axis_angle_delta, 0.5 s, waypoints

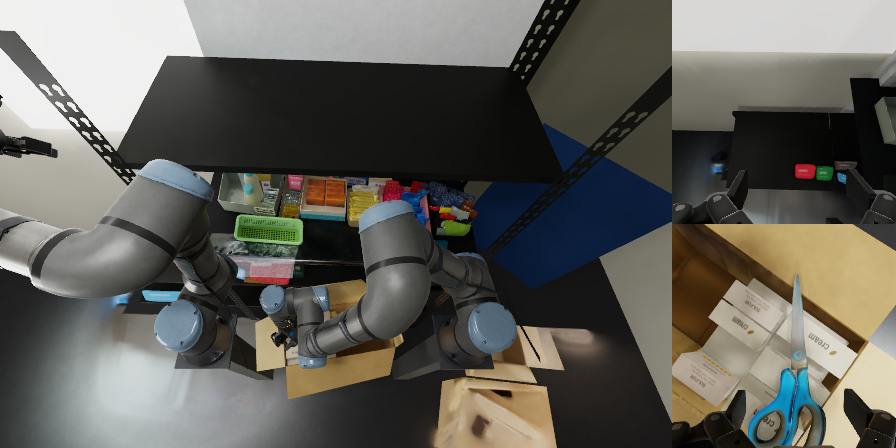R 50 144 -149, -12 -12 -99, -71 70 0, 87. L 377 765 414, 48 0 -88, 0 -100 0, 88. Camera -174 17 1015, 51 -2 -86, 0 -100 2

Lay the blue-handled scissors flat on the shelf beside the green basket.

right position: -0.5 -0.5 -3.2; rotation: -0.22 0.06 -0.97 0.7; gripper: 6.6
